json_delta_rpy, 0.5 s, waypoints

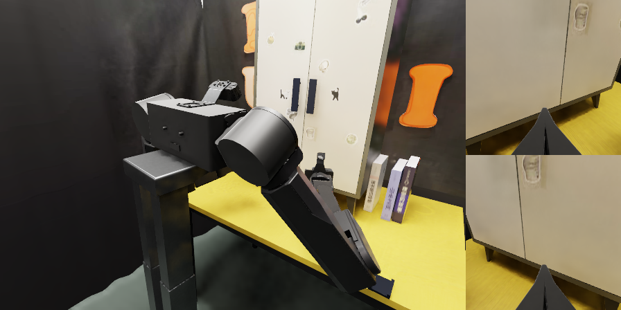R 658 -54 252, 82 57 1, 57 -82 1, 0. L 625 181 253, 94 -34 1, -34 -94 1, 0. Base. Camera -249 -508 663, 65 68 -34, 72 -69 0

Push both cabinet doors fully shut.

{"right": {"position": {"x": -1.3, "y": -5.0, "z": -0.8}, "rotation": {"roll": 0.3, "pitch": 0.4, "yaw": -0.5}}, "left": {"position": {"x": -1.5, "y": 2.1, "z": 1.3}, "rotation": {"roll": 0.2, "pitch": -0.1, "yaw": 0.1}}, "base": {"forward": -0.1, "left": 0.0, "turn_left": 0.0}}
